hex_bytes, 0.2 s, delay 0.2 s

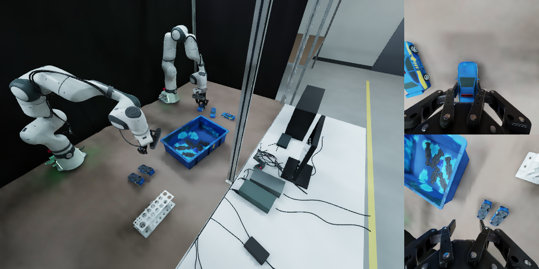R -334 798 768, -6 96 28, -25 26 -93, 66. L 1 1000 1546, 0 100 1, -91 0 42, 50. Camera 1020, 0 67 75, 100 0 0

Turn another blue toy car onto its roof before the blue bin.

8277217A582C86976B40081180378F800800800E38
